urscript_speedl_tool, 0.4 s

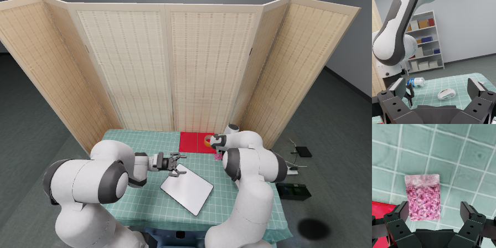R 284 1017 637, -7 100 -2, 15 -1 -99, 72. L -1 809 444, 100 0 -2, -2 19 -98, 84. Camera 1063, 0 72 70, 100 0 0

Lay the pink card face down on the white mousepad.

speedl(in_tool([0.008, -0.007, 0.030, -0.01, 0.05, -0.01]), a=5) # right
rq_move(38) # right
speedl(in_tool([0.000, 0.000, 0.000, 0.00, 0.00, 0.00]), a=5) # left
rq_move(2) # left
